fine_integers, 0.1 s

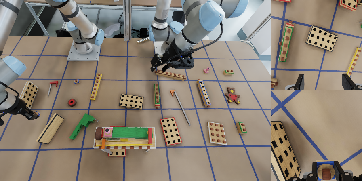R 632 -497 118, -2 1 -100, -58 -81 0, 31. L 463 163 315, -5 -35 -93, 24 -91 33, 66. Camera 869 24 809, -50 5 -87, 2 100 4
63188,-49728,11769,-29883,9561,278,3072,46320,16332,31459,27679,3191,-1276,6566

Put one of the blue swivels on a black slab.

62752,-48642,14216,-29696,9932,986,0,46253,14464,31011,26713,3798,-1391,6521
